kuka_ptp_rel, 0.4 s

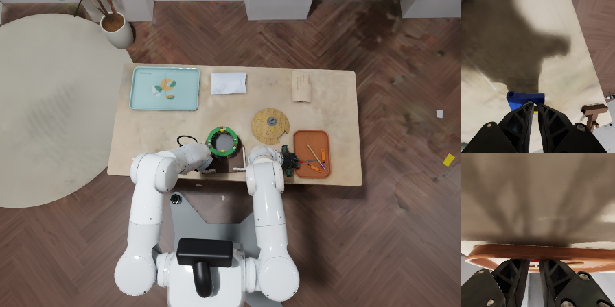R joints 5 -98 -96 -72 71 38 28, 453 -363 16, 13 -74 -66, 99 16 1, 9. L joints -20 -96 75 -87 -45 24 -39, 442 204 44, 16 48 -86, -80 57 17, 5. Camera 112 -71 1398, 26 2 -97, 5 -100 -1

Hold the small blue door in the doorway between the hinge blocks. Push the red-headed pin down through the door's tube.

R: PTP_REL {A1 1.43, A2 -0.13, A3 0.15, A4 -1.36, A5 -0.04, A6 -0.29, A7 0.25}
R: GRIP(0.0)
L: PTP_REL {A1 -2.71, A2 6.23, A3 -5.44, A4 -4.98, A5 -7.87, A6 7.47, A7 7.17}
L: GRIP(0.0)
